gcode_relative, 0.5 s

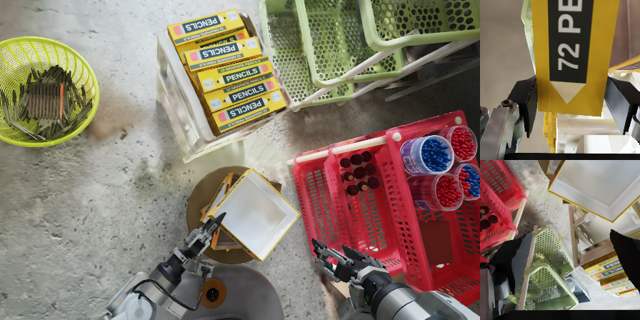R 330 -144 738, 30 -9 -95, 27 96 -1, 68. L 382 26 511, 72 -70 0, 0 0 -100, 51. Camera 442 191 1253, 11 -29 -95, -3 -96 28

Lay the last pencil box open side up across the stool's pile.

T1 G91 G1 X0.0 Y0.0 Z0.0 A0.0 B0.0 C0.0 S68.1
T2 G91 G1 X0.6 Y-1.1 Z-17.8 A0.0 B0.0 C0.0 S45.5
